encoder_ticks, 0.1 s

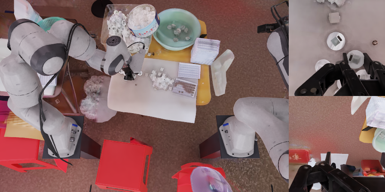R joints -3 -62 -8 -160 -2 127 -10, 352 -524 396, 48 2 -88, -3 100 1, 87. L joints -31 17 -17 -143 -19 167 -107, 315 98 28, -5 -20 -98, -97 24 0, 32. Camera -265 11 1217, 36 2 -93, 0 -100 -2
2011,1338,1963,228,2021,3490,1934,87,1692,2246,1856,415,1837,3943,833,32

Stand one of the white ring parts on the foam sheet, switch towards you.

2011,1338,1963,228,2021,3490,1934,87,1703,2169,1849,399,1871,3871,897,0
